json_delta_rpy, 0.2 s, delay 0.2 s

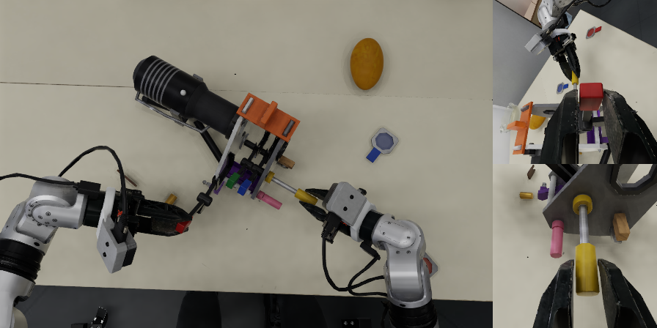R 275 -88 106, 43 76 -48, 88 -48 2, 16. L 215 105 219, -9 -93 -35, -59 33 -74, 16. Camera 144 13 840, 25 1 -97, 3 -100 0

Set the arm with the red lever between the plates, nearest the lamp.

{"right": {"grip": 0.00}, "left": {"position": {"x": 11.9, "y": -7.7, "z": -10.7}, "rotation": {"roll": -0.1, "pitch": 0.1, "yaw": -0.1}, "grip": 0.00}}
